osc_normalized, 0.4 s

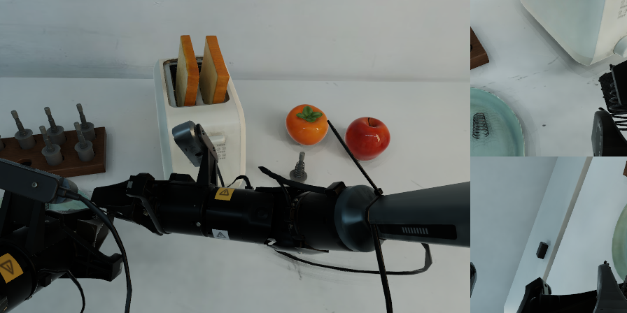R 330 167 146, 24 96 -16, 37 -25 -90, 29. L 307 180 134, 81 -30 -50, -35 -94 0, 17. Camera 19 29 507, 73 -2 -68, -1 -100 2

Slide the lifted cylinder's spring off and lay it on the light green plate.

[-0.005, -0.091, 0.020, -0.002, -0.024, -0.007, 0.41, 0.021, 0.237, -0.125, 0.021, 0.094, 0.191, 0.95]
